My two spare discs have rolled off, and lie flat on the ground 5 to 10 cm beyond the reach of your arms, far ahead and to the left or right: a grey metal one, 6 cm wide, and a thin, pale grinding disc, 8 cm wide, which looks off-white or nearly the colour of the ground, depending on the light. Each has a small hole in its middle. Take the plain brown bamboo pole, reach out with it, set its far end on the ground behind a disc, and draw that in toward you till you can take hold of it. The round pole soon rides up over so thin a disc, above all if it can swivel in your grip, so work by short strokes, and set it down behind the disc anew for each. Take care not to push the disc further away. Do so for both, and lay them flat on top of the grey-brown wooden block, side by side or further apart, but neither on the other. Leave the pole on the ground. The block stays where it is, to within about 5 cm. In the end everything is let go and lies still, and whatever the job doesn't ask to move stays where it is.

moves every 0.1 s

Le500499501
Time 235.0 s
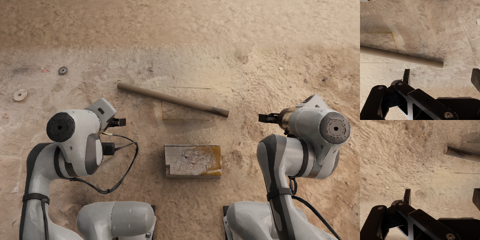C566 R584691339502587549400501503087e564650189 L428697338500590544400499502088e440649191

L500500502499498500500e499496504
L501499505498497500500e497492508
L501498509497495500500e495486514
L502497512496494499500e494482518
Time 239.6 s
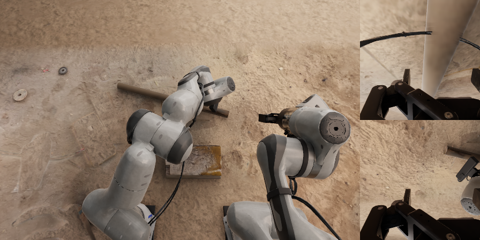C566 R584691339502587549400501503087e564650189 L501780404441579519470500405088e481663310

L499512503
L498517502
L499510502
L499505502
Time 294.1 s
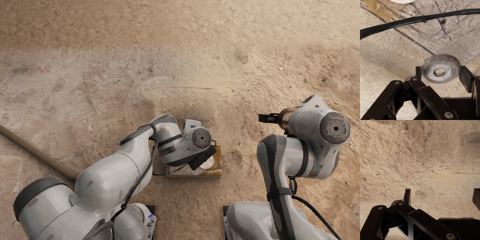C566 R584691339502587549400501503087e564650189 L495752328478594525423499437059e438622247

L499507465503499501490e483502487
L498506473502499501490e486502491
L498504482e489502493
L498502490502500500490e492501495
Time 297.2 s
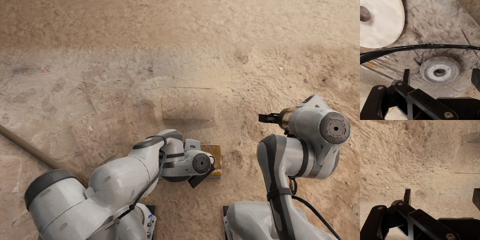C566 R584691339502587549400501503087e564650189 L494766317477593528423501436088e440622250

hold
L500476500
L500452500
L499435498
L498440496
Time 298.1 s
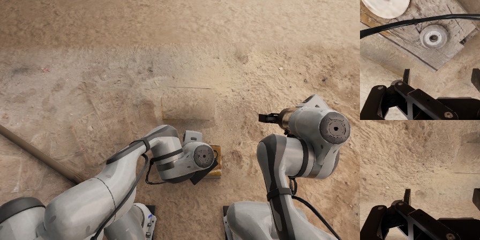C566 R584691339502587549400501503087e564650189 L494742317477593528423501436088e423625237

hold
hold
hold
hold
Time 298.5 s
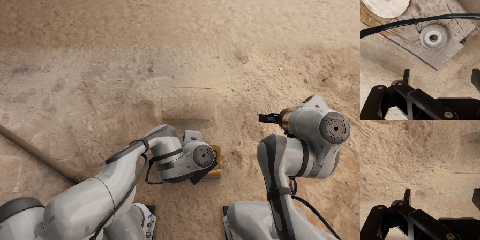C566 R584691339502587549400501503087e564650189 L494742317477593528423501436088e423625237

hold
hold
hold
hold
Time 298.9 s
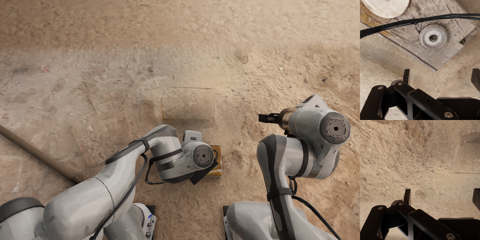C566 R584691339502587549400501503087e564650189 L494742317477593528423501436088e423625237

hold
hold
hold
hold
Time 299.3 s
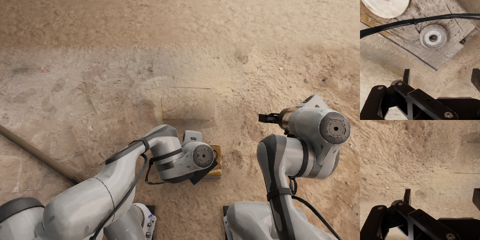C566 R584691339502587549400501503087e564650189 L494742317477593528423501436088e423625237

hold
hold
hold
hold
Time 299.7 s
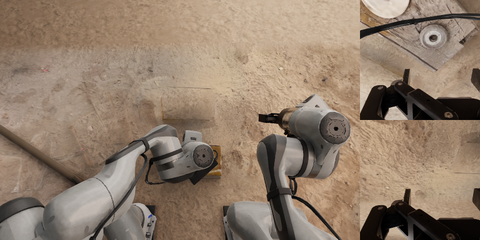C566 R584691339502587549400501503087e564650189 L494742317477593528423501436088e423625237

done
